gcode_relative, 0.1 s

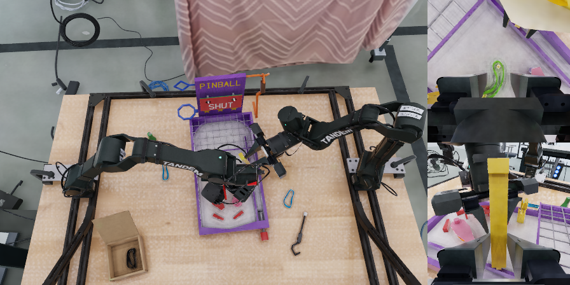R 48 -76 98, -37 87 -33, 90 42 8, 22. L 17 -18 54, 29 -17 -94, -65 -76 -6, 35. Camera -312 22 997, 43 1 -90, -2 -100 -2

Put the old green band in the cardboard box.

T1 G91 G1 X0.0 Y0.0 Z0.0 A0.0 B0.0 C0.0 S18.6
T2 G91 G1 X1.2 Y-0.3 Z-1.6 A0.0 B0.0 C0.0 S34.3
